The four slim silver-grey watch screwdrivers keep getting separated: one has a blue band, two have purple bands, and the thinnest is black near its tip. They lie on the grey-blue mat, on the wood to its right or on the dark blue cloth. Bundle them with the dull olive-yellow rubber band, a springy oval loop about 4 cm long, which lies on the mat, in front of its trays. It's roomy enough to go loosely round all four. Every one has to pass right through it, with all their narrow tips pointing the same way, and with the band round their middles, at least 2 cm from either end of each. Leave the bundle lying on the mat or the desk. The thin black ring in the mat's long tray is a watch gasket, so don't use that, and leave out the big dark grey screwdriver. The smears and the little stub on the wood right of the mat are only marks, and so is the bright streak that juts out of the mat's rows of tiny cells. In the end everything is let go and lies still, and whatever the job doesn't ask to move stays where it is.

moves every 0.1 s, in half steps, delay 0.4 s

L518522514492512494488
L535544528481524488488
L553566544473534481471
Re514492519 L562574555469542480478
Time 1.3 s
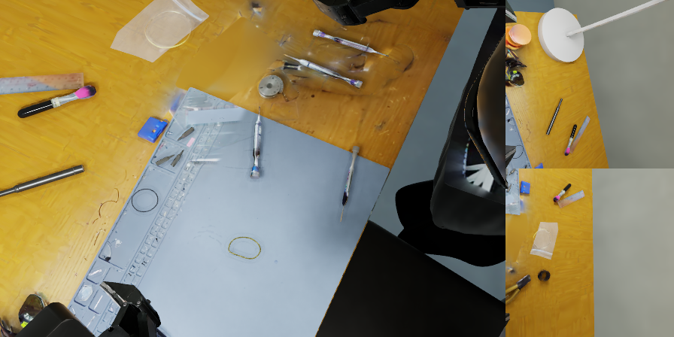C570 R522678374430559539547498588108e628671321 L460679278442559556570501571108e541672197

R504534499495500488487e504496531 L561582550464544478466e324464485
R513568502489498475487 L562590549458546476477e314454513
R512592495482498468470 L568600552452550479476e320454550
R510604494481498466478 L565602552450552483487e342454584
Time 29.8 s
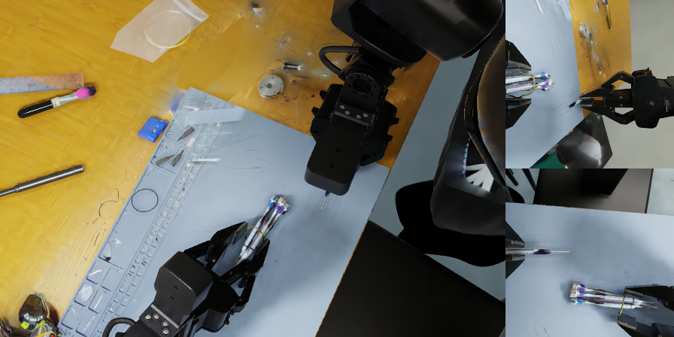C570 R531733334491598481410500544006e587631388 L505734313561535572576500435028e485658216

R491498490
R495496497
R496496498
R495496497
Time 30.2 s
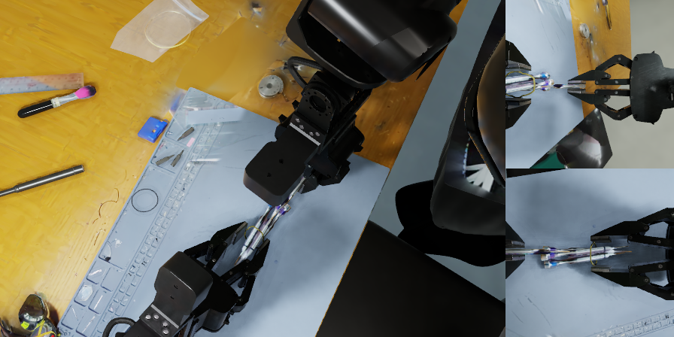C570 R521733329487598484422500563006e582639383 L505734313561535572576500435028e485658216

R495496497
R496498498
hold
hold
hold
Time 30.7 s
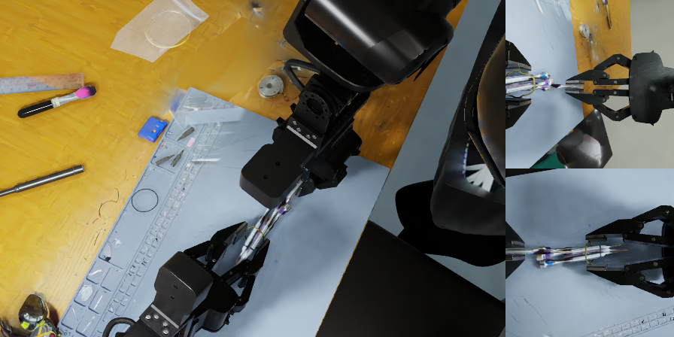C570 R520732328486598484423500564006e581640382 L505734313561535572576500435028e485658216

hold
R487500488500494500494
R474500477500490500494
R465502470500488500494
R464504471500488500494
R470504473500492500494
R477504475
R482504476
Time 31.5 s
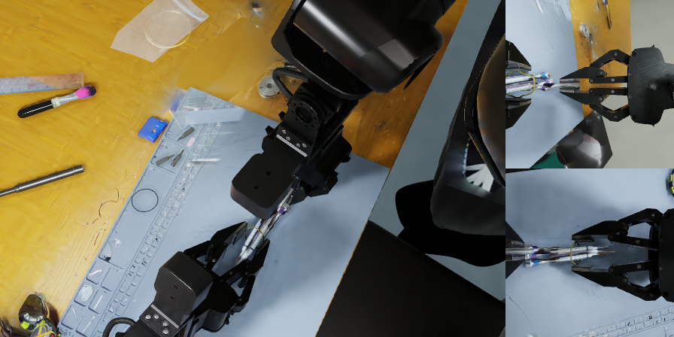C570 R515732324487598482420500560006e577641380 L505734313561535572576500435028e485658216

R482504476
R491504487501500499514
R499502496501500499512
R501502501500500500510
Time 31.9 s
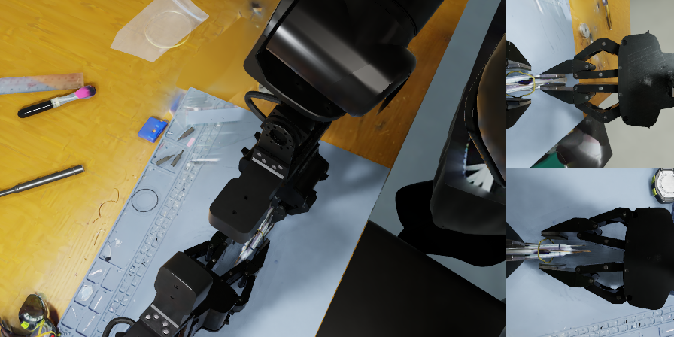C570 R510733319488598482418500557006e570642376 L505734313561535572576500435028e485658216

hold
hold
hold
hold
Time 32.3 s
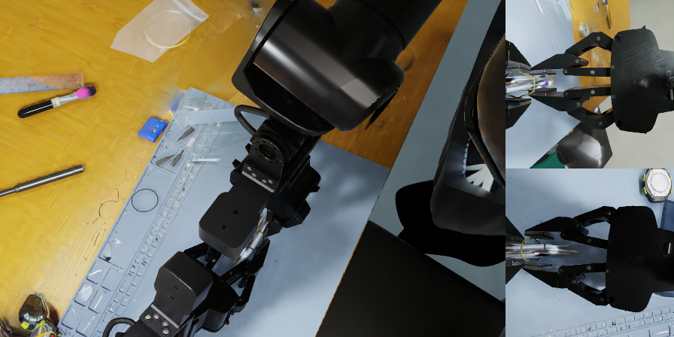C570 R509733317488598482418500557016e568643375 L505734313561535572576500435028e485658216

R507480507 L500500500500500500521
R510460515 L500502500500500500521
R515446526501500501507 L500502500500500500517
R522444534501500501507 L500502500500500500505
